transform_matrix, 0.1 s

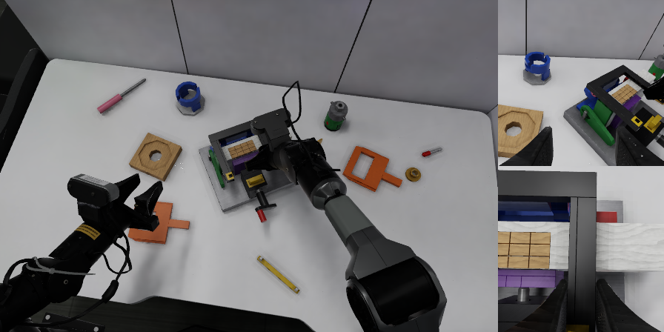R 456 -35 101, 42 27 -87, 52 -85 -1, 18. L 301 179 215, 86 -28 -42, -21 -96 21, 44. Camera 101 -46 870, 38 6 -92, 16 -99 0
right matrix: 0.742 0.523 0.420 0.456 0.448 -0.852 0.269 -0.035 0.498 -0.012 -0.867 0.101; gripper: 0.018
left matrix: 0.463 -0.211 0.861 0.301 0.090 -0.955 -0.282 0.179 0.882 0.208 -0.423 0.215; gripper: 0.044

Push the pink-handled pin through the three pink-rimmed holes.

right matrix: 0.742 0.523 0.419 0.457 0.449 -0.852 0.268 -0.035 0.497 -0.011 -0.868 0.098; gripper: 0.000
left matrix: 0.462 -0.211 0.862 0.301 0.090 -0.955 -0.282 0.179 0.882 0.208 -0.422 0.215; gripper: 0.043
